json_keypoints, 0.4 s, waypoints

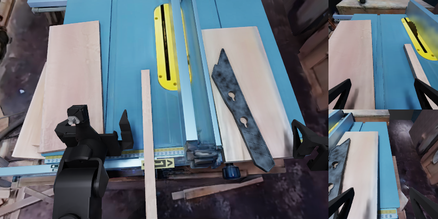R 438 -217 96, 90 3 -44, 4 -100 1, 86. L 464 247 72, 91 1 -42, 3 -100 3, 99. Camera 291 102 513, 39 1 -92, 1 -100 -1
{"right": {"points": [330.2, -220.7, 148.0, 436.1, -164.2, 95.1, 440.1, -270.1, 96.0]}, "left": {"points": [354.8, 245.2, 121.6, 465.7, 187.0, 73.8, 462.2, 306.3, 69.7]}}

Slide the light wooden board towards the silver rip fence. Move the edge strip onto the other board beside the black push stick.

{"right": {"points": [337.6, -191.0, 194.9, 437.6, -136.1, 135.6, 445.5, -228.0, 135.6]}, "left": {"points": [419.6, 297.9, 119.3, 529.8, 244.6, 64.6, 519.4, 363.4, 58.4]}}
